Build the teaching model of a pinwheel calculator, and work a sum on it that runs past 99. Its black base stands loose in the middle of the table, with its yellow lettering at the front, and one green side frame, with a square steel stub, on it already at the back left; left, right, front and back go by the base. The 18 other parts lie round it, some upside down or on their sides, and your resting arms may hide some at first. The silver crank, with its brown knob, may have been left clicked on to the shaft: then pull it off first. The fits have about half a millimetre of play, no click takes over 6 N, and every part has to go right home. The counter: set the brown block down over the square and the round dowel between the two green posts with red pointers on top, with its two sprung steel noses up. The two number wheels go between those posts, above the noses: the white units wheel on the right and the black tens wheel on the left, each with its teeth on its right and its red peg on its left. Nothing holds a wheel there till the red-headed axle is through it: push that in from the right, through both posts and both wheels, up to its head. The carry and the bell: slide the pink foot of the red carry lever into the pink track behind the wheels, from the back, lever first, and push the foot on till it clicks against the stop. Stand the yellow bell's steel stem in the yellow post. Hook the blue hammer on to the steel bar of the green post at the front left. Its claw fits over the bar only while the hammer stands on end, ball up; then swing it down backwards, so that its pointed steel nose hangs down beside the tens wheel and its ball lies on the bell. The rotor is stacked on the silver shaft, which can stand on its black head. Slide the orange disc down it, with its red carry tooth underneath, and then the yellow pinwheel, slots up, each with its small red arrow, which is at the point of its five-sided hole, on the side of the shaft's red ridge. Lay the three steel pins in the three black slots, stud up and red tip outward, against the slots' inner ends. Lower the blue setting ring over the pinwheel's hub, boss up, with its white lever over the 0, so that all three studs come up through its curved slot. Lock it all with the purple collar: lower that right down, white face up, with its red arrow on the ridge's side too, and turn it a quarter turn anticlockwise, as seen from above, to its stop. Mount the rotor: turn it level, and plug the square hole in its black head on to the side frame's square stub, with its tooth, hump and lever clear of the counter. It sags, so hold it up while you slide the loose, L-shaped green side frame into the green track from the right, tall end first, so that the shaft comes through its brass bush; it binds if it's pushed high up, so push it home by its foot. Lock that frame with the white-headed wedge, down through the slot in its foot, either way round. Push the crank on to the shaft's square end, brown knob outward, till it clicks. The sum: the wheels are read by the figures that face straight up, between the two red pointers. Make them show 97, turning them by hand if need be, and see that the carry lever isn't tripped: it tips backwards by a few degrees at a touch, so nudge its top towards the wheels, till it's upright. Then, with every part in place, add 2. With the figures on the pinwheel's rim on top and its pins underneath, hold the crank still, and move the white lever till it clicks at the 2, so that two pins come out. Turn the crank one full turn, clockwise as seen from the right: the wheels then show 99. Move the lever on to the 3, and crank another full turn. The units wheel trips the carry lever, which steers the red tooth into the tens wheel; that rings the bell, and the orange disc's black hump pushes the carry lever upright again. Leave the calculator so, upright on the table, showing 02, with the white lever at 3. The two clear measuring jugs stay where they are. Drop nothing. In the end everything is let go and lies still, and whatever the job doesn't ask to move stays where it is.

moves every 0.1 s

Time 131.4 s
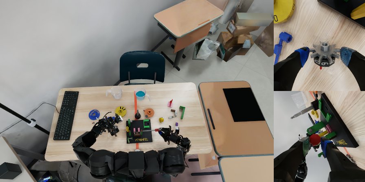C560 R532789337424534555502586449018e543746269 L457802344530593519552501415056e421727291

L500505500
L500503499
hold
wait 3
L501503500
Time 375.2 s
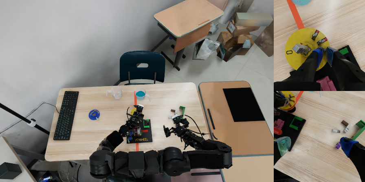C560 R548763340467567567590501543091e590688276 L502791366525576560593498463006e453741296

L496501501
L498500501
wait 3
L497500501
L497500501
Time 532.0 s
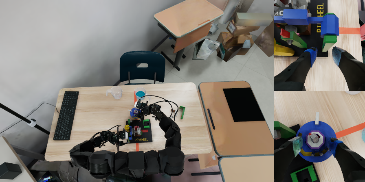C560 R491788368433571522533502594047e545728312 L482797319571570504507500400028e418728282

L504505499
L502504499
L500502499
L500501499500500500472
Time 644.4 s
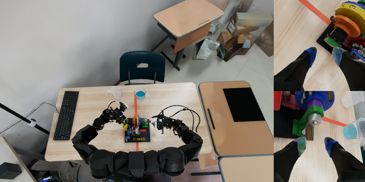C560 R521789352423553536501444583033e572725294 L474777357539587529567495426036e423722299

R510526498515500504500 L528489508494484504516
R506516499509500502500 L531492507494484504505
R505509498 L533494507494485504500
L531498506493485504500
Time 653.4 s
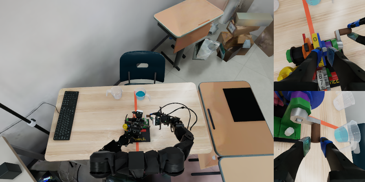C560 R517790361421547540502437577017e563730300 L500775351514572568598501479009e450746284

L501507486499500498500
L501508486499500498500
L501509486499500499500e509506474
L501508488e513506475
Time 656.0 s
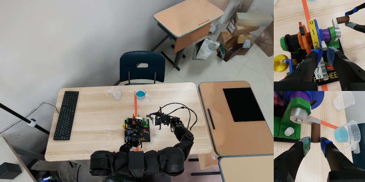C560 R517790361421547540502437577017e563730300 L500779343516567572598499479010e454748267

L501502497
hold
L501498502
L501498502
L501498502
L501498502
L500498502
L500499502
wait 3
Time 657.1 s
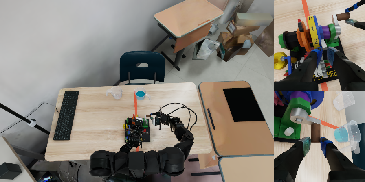C560 R517790361421547540502437577017e563730300 L500780342516568571598499479009e455748266

hold
L500500500501500500509
L500501499501500500509
L500497498500499500507
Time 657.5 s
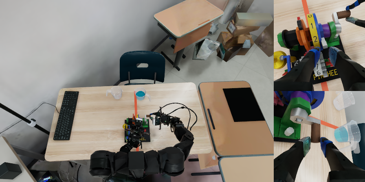C560 R517790361421547540502437577017e563730300 L500781342516569570598499479016e455748266

L500491499
L500484497501500499507
L500479494502500499507
L500479492502500499540e503499488
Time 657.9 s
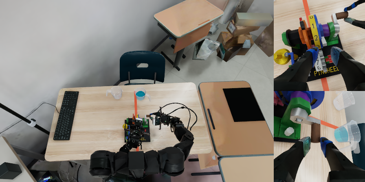C560 R517790361421547540502437577017e563730300 L499778340516570570598499479023e454748265

L500481491502500499540e504499487
L500488494501499498539
L501492499501500498521
L501496501501500499508
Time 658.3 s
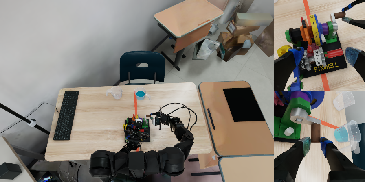C560 R517790361421547540502437577017e563730300 L499774337516570570598499479075e455748262

L500495502
L500496502
L500496502
L500496501
L500497501
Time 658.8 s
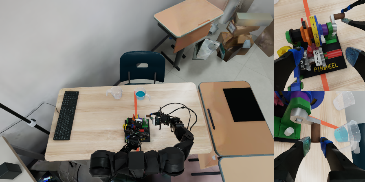C560 R517790361421547540502437577017e563730300 L499773337516569570598499479075e455748262

hold
hold
hold
L501503503498500500460
L501506507497500501460
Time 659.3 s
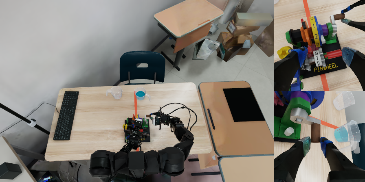C560 R517790361421547540502437577017e563730300 L499773338516569570598499479053e456748263

L501507511496500501460
L502509510496500501475
L501505507498500501488
L501506504
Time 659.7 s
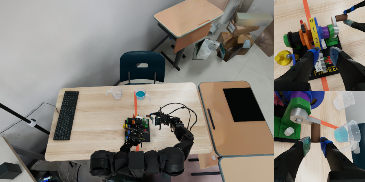C560 R517790361421547540502437577017e563730300 L499776341515572567598499479020e457748266

L501507504
L501508504
L501507504
L501507504
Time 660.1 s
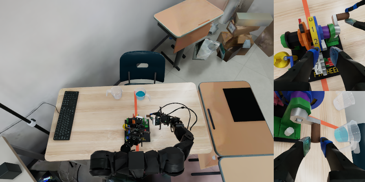C560 R517790361421547540502437577017e563730300 L500778342515573567598499479020e458748267

L501507504
L501505504e497500507
L500503502e497500506
hold
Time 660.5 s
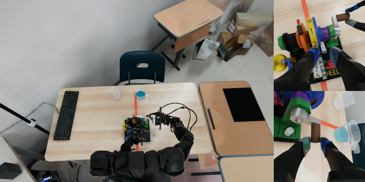C560 R517790361421547540502437577017e563730300 L500780344516573567598499479020e457748268

L500502500499500500488
L500501500499500500488
L500501500500500500495
hold
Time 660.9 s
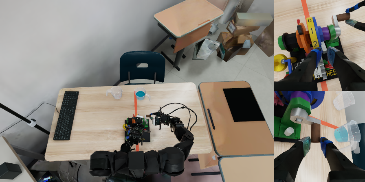C560 R517790361421547540502437577017e563730300 L500780344516573567598498479010e457748269

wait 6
L500498503
L500495506
L500492509
L499492511
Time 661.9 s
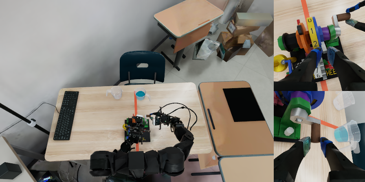C560 R517790361422547540502437577017e563730300 L500780344516574565598498479010e457748270

L499493510
L499493508
L499494508503500501500
L499494508503500501500
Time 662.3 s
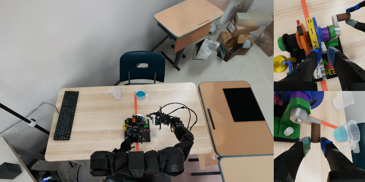C560 R518790362422547541502437577017e563730300 L500779345516576564598497479010e458748271

L499494507503500500500
L499494507503500500500
L499494507503500500500
L499494507504499500500
L499493507504499500500
L500491506503500500500
L500491506503500500500
L499492506503499500500
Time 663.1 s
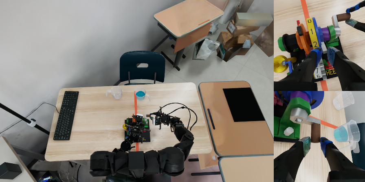C560 R518790362422547541502437577017e563730300 L500779345516576563598498479010e458748271

L499493506503499500500
L499493506503500500500
L499493506503500500500
L499493506503499500500
L499494505503499500500
L500495504
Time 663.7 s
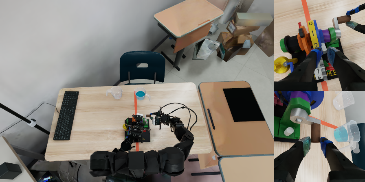C560 R517790361421547541502437577017e563730300 L500778346515575565598499479010e458748272

L500497502
hold
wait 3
L501499501
L501499502
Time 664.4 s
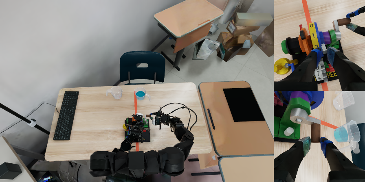C560 R517790361421547540502437577017e563730300 L500777346515574566598499479010e458748272

L501499502
hold
L501501500500501500508
L501501499499501500508
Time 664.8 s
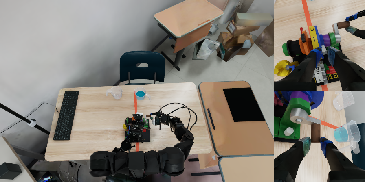C560 R517790361421547540502437577017e563730300 L500776348515572567598499479013e458748272

L500503498498500501506
L499503497
L499503497
L499503498
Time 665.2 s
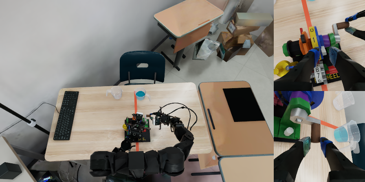C560 R517790361421547540502437577017e563730300 L500776348515573567598499479017e458748273

L499499497
L499495497
L500488495501500500508
L499485492501500499508
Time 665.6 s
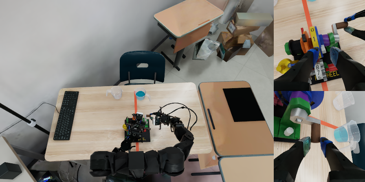C560 R517790361421547540502437577017e563730300 L500773346515573567598499479022e458748272

L499485491500501499540
L498487491500500500540
L499492495500500500535
L500498497500500500516
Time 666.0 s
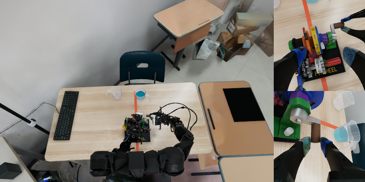C560 R517790361421547540502437577017e563730300 L500769344516573567598498479068e458748272

L500501499500500500506
hold
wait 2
R501505500
R501509500
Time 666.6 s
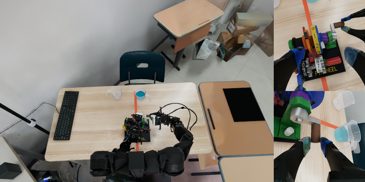C560 R517790361421546541503437577017e562730300 L500769344516573567598498479071e457748272

R500513497
R500515494
R501514491
R501514489
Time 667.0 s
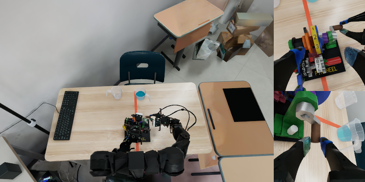C560 R517794361421545542504436577017e558732301 L500769344516573567598499479071e457748271

R501511487
R501512483
R500508482
R499505480
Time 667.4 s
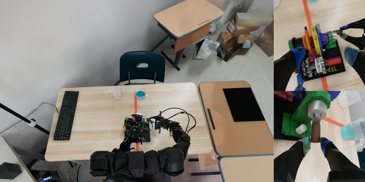C560 R517797357422546543504436576017e559733299 L500769344516573567598499479071e457748271

R498501479
R498496483
R498493485
R499491486
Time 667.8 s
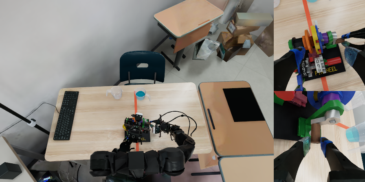C560 R517798350422548540502437578017e565733294 L500769344516573567598499479071e457748271

R499489488
R498488490
R498486493
R498485494
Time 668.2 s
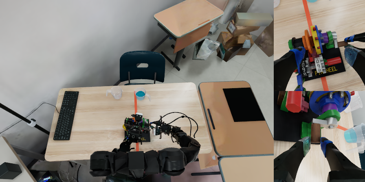C560 R517793346422547540502437577017e571730290 L500769344516573567598499479071e457748271

R498484497
R498483499
R498484502
R498485504
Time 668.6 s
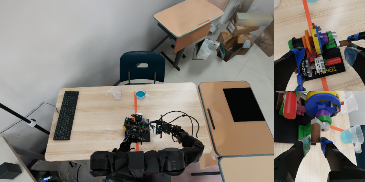C560 R518788346422547540502437578017e574727288 L500769344516573567598499479071e457748271

R499487506
R498487508
R498488512
R498490513
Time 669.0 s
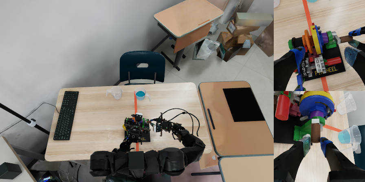C560 R518785349422548539501438578017e575725290 L500769344516573567598499479071e457748271

R500493515
R499496516
R499500516
R499503515
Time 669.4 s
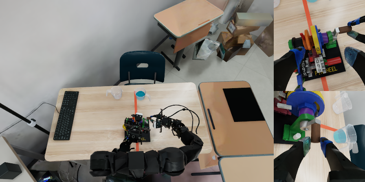C560 R518783355421547541503437578017e572726293 L500769344516573567598499479071e457748271

R499506513
R500507512
R500510510
R499512509
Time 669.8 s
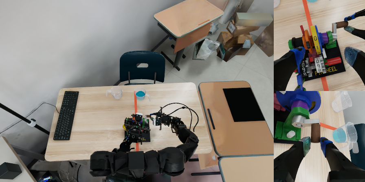C560 R518786360421546540503437578017e568728297 L500769344516573567598499479071e457748271

R500508505
R500508502
R500508502
R500510502
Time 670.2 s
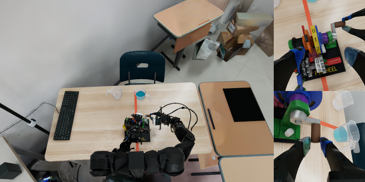C560 R517789361421546541504437578017e564730299 L500769344516573567598499479071e457748271

R500506500
R500506499
R500507498
R500509498
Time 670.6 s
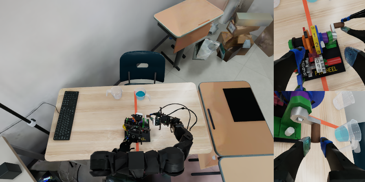C560 R517791361421546541504437578017e562731300 L500769344516573567598499479071e457748271

R500509497
R500506497
R500503498
R500502498
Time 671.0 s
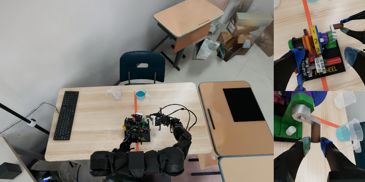C560 R517792361421546541504437578017e560731301 L500769344516573567598499479071e457748271

R500502498
R500502498
R500502498
R500502498
hold
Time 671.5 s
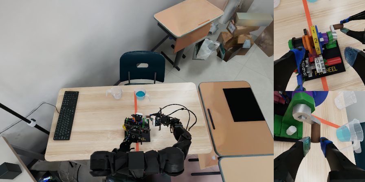C560 R517793361421546541503437577017e560731301 L500769344516573567598499479071e457748272

hold
hold
hold
L499503504497500501460
L499505509495500501460
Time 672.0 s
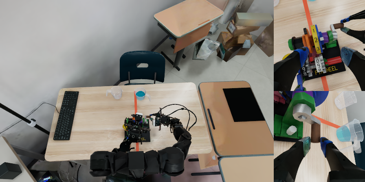C560 R517793361421546541503437577017e560731301 L499770344515575565598499479049e458748272

L499506513494500502461
L499505513494500502480
L500503509497500501492
L500504507e496498511
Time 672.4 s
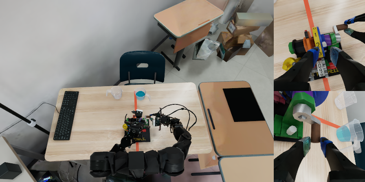C560 R517793361421546541503437577017e560731301 L499772348514579560598499479020e459748278

L501506506498500500500e495498510
L499506507
L500505506
L501506505
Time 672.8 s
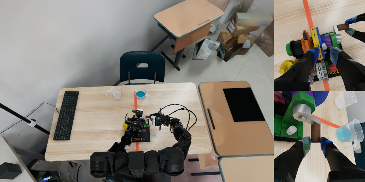C560 R517793361421546541503437577017e560731301 L499775349513580559598499479020e458747280

L501506505
L501504504
L500502503
L500500502e496499504
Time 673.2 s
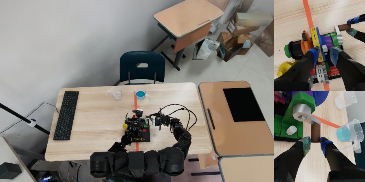C560 R517793361421546541503437577017e560731301 L500776350513580558598499479020e459747280

L501499502500500499488e496499504
L500499502501500500488
L500499502501500500494
hold
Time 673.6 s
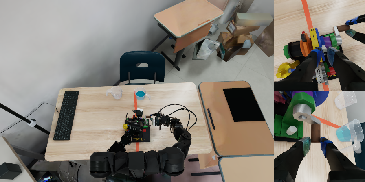C560 R517793361421546541503437577017e560731301 L500776350514580558598498479010e458747281

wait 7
L500502496
L500503493502500500500
L501505489503500500500
L502509484503501499500
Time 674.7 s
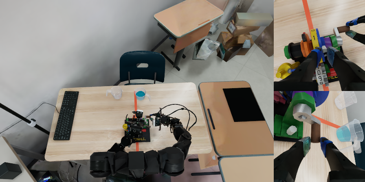C560 R517793361421546541503437577017e560731301 L500776350514576564598500479009e457748278

L501511482502501499500
L501512481500501499500
L502512483
L502513483496501499500
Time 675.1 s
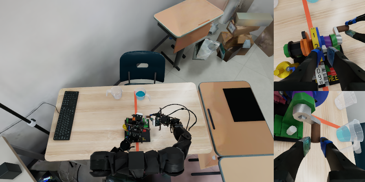C560 R517793361421546541503437577017e560731301 L500777348515570570598500479009e455748273

L502514483497501499500e503501483
L502515482497501499500e504501482
L501514483495500499500
L502515483494500499500
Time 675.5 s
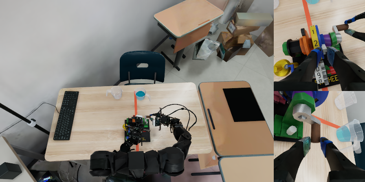C560 R517793361421546541503437577017e560731301 L500777346515567573598500480010e456748269

L502516484495500500500
L502516484495501500500
L502515485494501500500
L502514486494501500500
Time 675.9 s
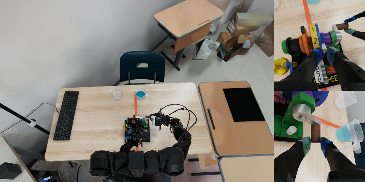C560 R517793361421546541503437577017e560731301 L500778345515565574598500480010e456748267

L502514487493501500500
L502513487493502500500
L502513488493502500500
L502513488493501500500
